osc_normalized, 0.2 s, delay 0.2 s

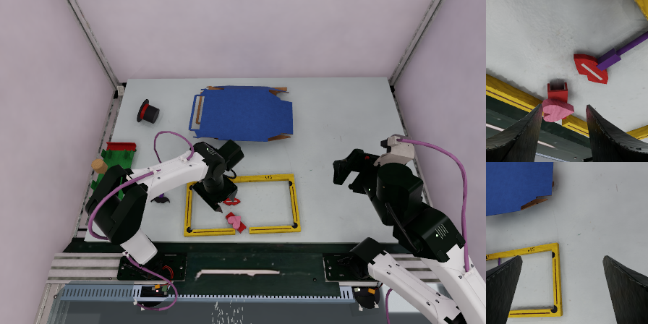R 199 -244 277, 94 9 -34, -3 -95 -31, 83. L 186 94 58, 4 2 -100, 71 -71 1, 45. Camera -163 11 941, 49 3 -87, 0 -100 -3

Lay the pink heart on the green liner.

[0.000, 0.000, 0.000, 0.000, 0.000, 0.000, -1.00, 0.000, 0.000, 0.000, -0.002, 0.000, -0.004, -0.12]
